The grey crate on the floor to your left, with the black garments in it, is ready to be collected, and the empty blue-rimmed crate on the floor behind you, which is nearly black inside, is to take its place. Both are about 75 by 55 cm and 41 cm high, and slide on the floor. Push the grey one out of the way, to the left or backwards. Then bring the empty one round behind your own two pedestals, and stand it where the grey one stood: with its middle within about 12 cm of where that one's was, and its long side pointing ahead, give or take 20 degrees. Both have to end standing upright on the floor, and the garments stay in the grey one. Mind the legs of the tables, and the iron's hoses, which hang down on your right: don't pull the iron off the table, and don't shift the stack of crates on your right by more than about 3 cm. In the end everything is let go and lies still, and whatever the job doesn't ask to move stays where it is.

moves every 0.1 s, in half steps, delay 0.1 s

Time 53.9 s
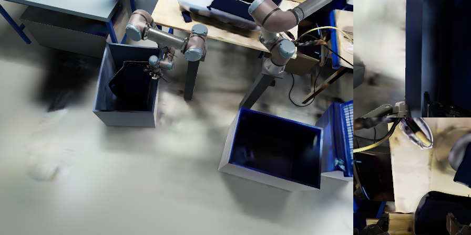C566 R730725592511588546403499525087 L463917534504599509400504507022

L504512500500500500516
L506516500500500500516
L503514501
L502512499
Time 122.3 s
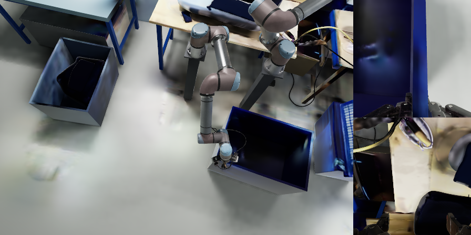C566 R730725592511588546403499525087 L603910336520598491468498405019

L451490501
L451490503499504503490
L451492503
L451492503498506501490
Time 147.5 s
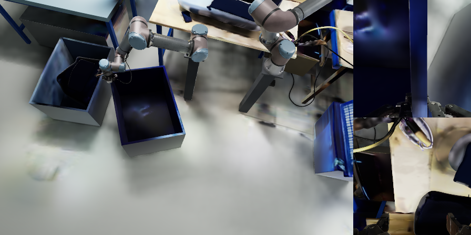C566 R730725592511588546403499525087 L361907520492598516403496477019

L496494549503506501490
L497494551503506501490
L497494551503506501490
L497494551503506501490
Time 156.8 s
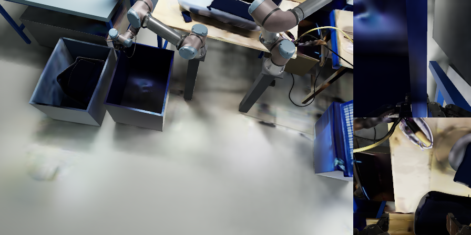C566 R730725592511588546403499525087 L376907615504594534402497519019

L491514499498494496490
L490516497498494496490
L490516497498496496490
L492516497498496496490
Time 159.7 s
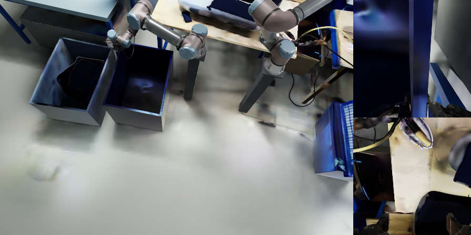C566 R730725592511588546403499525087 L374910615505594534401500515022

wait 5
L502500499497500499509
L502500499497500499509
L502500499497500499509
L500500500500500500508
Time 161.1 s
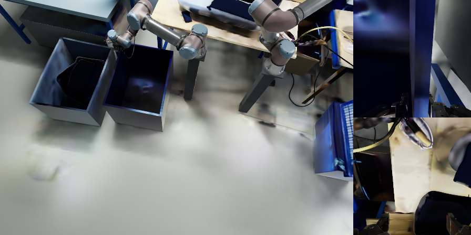C566 R730725592511588546403499525087 L374911615505594533401500515031

hold
hold
L500500500500500500513
L499500498500500500513
L499500498499500498513
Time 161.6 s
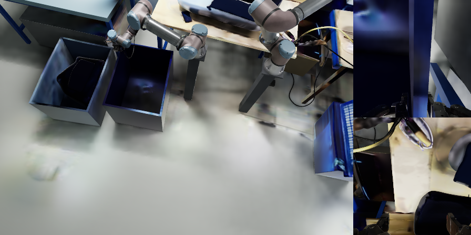C566 R730725592511588546403499525087 L374910615505594534401500515031

L502500499499500498512
hold
hold
hold
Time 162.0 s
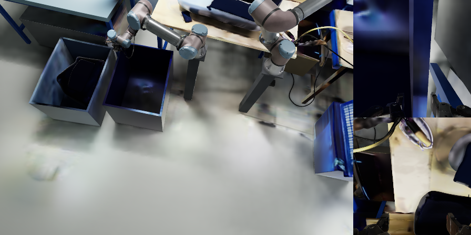C566 R730725592511588546403499525087 L374910615505594533401500515043

hold
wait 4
L498488496501500502509
L497476493501500502509
L497466488501500502509
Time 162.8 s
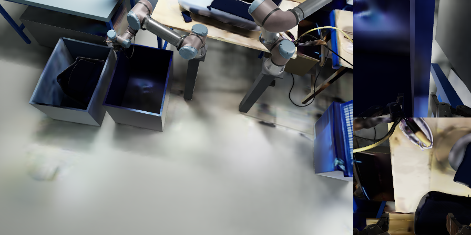C566 R730725592511588546403499525087 L375911614506594533401501515043

L494456485501500502509
L493452483
L495450483
L496458484
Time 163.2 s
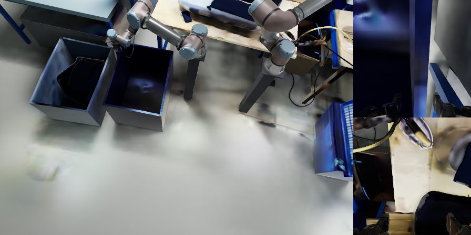C566 R730725592511588546403499525087 L374906613505594533401500515052

L496458484
L496458484
L495456483
L495452483
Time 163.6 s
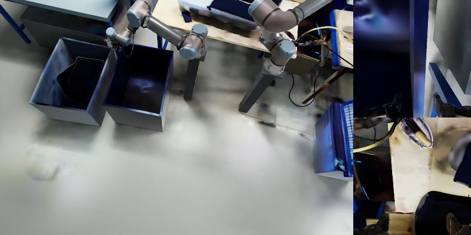C566 R730725592511588546403499525087 L374901612505594534401500515052

L497452482
L497450482
L498458484
L496458484
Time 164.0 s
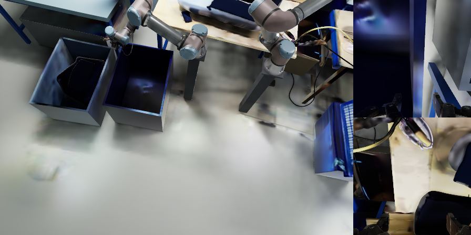C566 R730725592511588546403499525087 L374896610505594534401500515052

L496458484
L495456483
L497452482
L496452480
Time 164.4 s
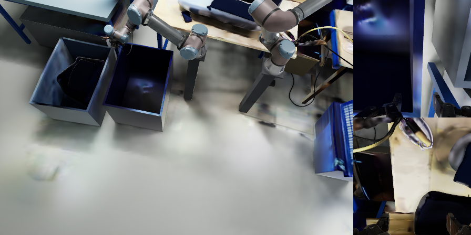C566 R730725592511588546403499525087 L373891608505594534401500515052

L496450480
L498458484
L497470488
L497480493
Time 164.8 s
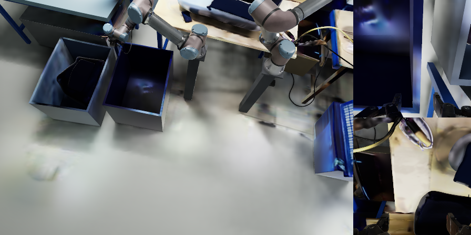C566 R730725592511588546403499525087 L373886606505594534401500515052

L498488494
L498494496
L498496496
L499496498
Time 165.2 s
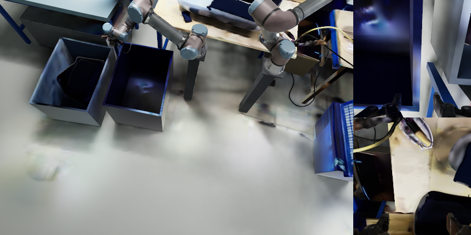C566 R730725592511588546403499525087 L373884605505594534401500515052

hold
hold
hold
hold
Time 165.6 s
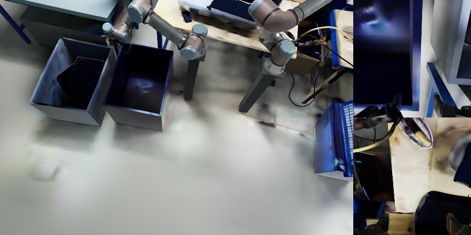C566 R730725592511588546403499525087 L373884605505594534401500515052

hold
hold
hold
hold
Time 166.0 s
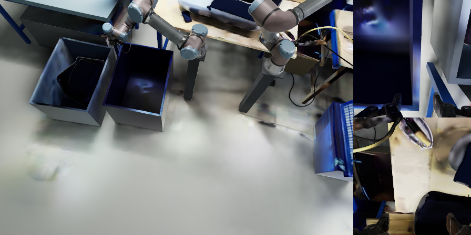C566 R730725592511588546403499525087 L373884605505594534401500515052

hold
hold
hold
hold
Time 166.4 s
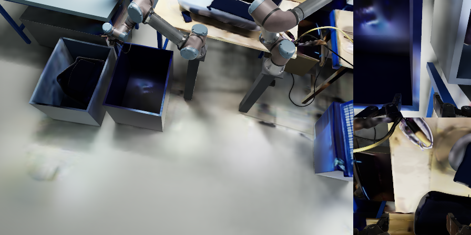C566 R730725592511588546403499525087 L373884605505594534401500515052

hold
hold
hold
hold
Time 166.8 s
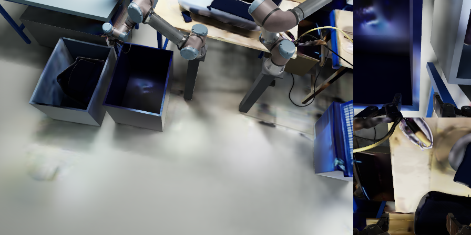C566 R730725592511588546403499525087 L373884605505594534401500515052

done
